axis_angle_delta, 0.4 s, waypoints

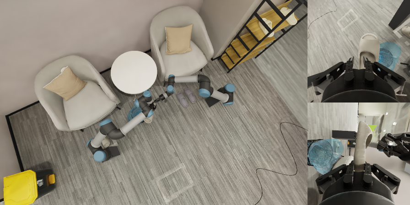R 279 51 -13, -9 99 -5, -6 5 100, 20. L 190 112 94, -42 3 -91, 55 80 -23, 32. Camera -149 265 1869, 22 -11 -97, -46 -89 0

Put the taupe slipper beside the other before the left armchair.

right position: 0.0 0.0 0.0; gripper: 0.0
left position: -2.7 0.1 -6.9; rotation: 0.05 0.08 -1.00 2.8; gripper: 3.2
